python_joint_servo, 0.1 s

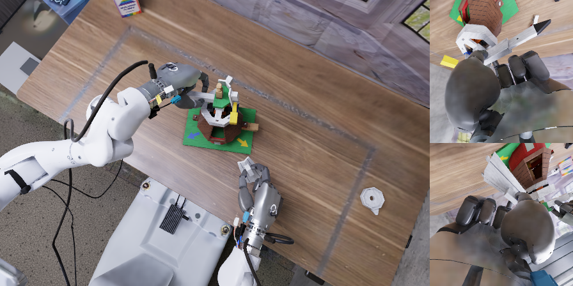R joints -92 -44 -8 -136 -13 -17 -22, 455 -169 175, 54 63 -55, -82 55 -17, 12, tips -32 -156 234, -32 -174 235, -13 -152 139, 9 -147 136, 26 -157 126. L joints 28 27 43 -127 69 58 -64, 563 36 248, 15 -35 -93, 94 33 2, 13, tips -33 147 234, -33 169 234, -12 143 142, 9 141 144, 23 151 131. Camera 318 -134 956, 20 11 -97, 48 -88 0
right.servo_j([-1.605, -0.771, -0.132, -2.365, -0.234, -0.297, -0.388])
right.gripper.move(0.012)
right.move_thumb(-0.032, -0.156, 0.234)
right.move_index(-0.032, -0.174, 0.235)
right.move_middle(-0.013, -0.152, 0.139)
right.move_ring(0.009, -0.147, 0.136)
right.move_little(0.026, -0.157, 0.126)
left.servo_j([0.489, 0.468, 0.751, -2.215, 1.196, 1.008, -1.114])
left.gripper.move(0.013)
left.move_thumb(-0.033, 0.147, 0.234)
left.move_index(-0.033, 0.169, 0.234)
left.move_middle(-0.012, 0.143, 0.142)
left.move_ring(0.009, 0.141, 0.144)
left.move_little(0.023, 0.151, 0.131)

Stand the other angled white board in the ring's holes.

right.servo_j([-1.594, -0.686, -0.217, -2.408, -0.257, -0.321, -0.457])
right.gripper.move(0.000)
left.servo_j([0.484, 0.461, 0.765, -2.214, 1.207, 1.024, -1.124])
left.gripper.move(0.000)
left.move_middle(-0.012, 0.144, 0.142)
